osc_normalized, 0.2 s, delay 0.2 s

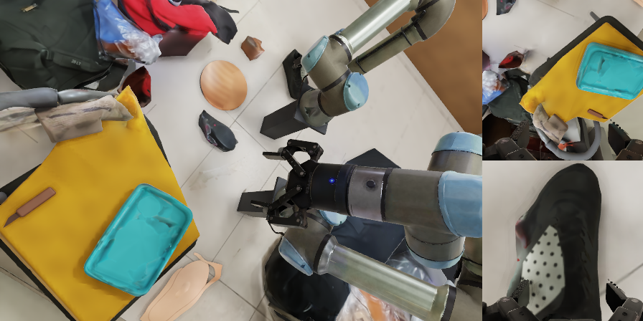R -38 -556 79, 0 0 -100, 85 53 0, 87. L 367 266 776, 49 0 -87, -2 100 -1, 88. Camera 603 389 1247, -36 -27 -89, -86 -28 43

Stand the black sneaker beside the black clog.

[-0.010, 0.012, -0.073, 0.000, 0.000, 0.000, -0.99, 0.000, 0.000, 0.000, 0.000, 0.000, 0.000, -1.00]
